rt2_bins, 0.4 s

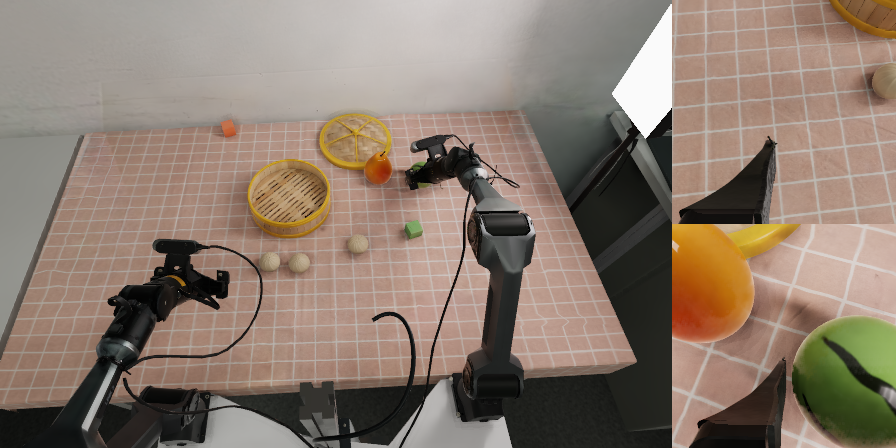R 562 -291 35, 51 16 -85, 28 -96 -1, 89. L 249 261 134, 56 -9 -82, -15 -99 0, 99. Camera -126 -10 912, 53 -3 -85, -7 -100 -1

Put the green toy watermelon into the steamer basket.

0 128 127 128 128 128 128 54 128 128 128 128 128 128 0
